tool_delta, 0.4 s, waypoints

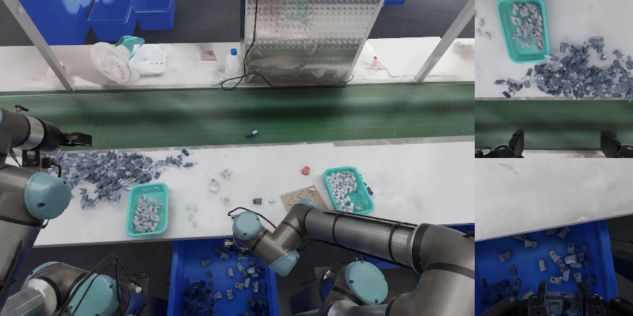R 28 998 236, 0 100 0, 99 0 -12, 38. L -467 618 450, -1 88 48, -100 1 -4, 87. Camera 1047, 1 84 55, 100 -1 0

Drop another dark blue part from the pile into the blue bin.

R500500498500500500517 L500500500500500500501
